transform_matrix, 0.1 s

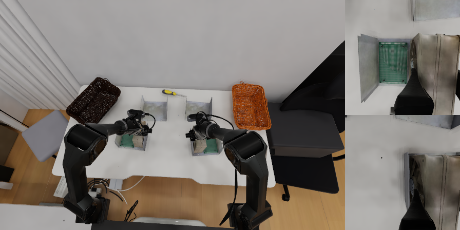R 347 -146 118, 20 -6 -98, 13 -99 9, 52. L 368 173 111, 28 6 -96, -5 -100 -8, 47. Camera 0 -25 1021, 46 2 -89, 5 -100 0
right matrix: 0.971 0.134 0.196 0.347 0.149 -0.987 -0.061 -0.146 0.185 0.089 -0.979 0.118; gripper: 0.052
left matrix: 0.957 -0.055 0.285 0.368 -0.075 -0.995 0.061 0.173 0.280 -0.080 -0.957 0.111; gripper: 0.047

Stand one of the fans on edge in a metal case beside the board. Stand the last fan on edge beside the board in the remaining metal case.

right matrix: 0.975 0.128 0.184 0.345 0.142 -0.988 -0.068 -0.148 0.173 0.092 -0.981 0.109; gripper: 0.012
left matrix: 0.957 -0.054 0.284 0.366 -0.076 -0.995 0.064 0.174 0.280 -0.083 -0.957 0.107; gripper: 0.004
